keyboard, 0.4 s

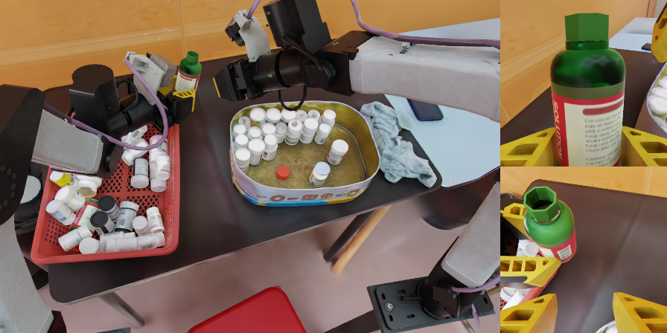R -1 468 470, -68 63 38, 65 27 71, 38. L -88 505 482, 68 15 72, 73 3 -69, 39. Camera 640, 7 85 52, 100 -8 0

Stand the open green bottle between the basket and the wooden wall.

R> a6 f2 w6 i1 q2 j1 L> x14
